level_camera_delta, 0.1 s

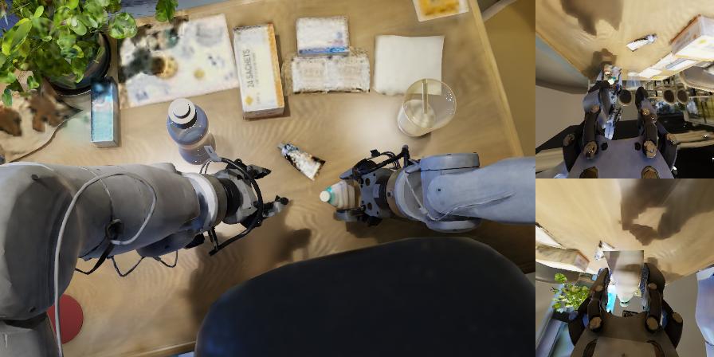R 138 982 133, -44 89 11, 10 17 -98, 55. L 1 887 128, 55 81 22, -34 -2 94, 40. Camera 1059, 0 99 16, 100 0 0

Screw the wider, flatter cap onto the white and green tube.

R529506491502498482489 L468508505496481496501
